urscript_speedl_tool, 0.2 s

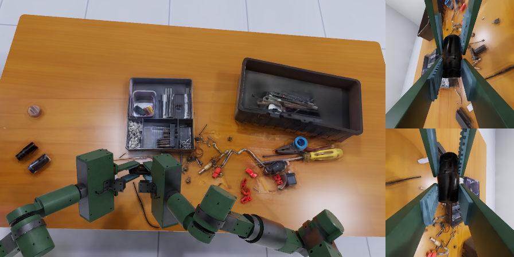R -48 789 204, -41 70 59, 0 -64 76, 28. L -88 790 205, 66 57 48, 0 64 -77, 27. Camera 918, 8 92 38, 100 -9 0

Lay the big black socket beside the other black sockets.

speedl(in_tool([-0.004, 0.011, 0.005, -0.03, -0.04, 0.01]), a=5) # right
rq_move(90) # right
speedl(in_tool([0.000, 0.000, 0.000, 0.00, 0.00, -0.02]), a=5) # left
rq_move(255) # left
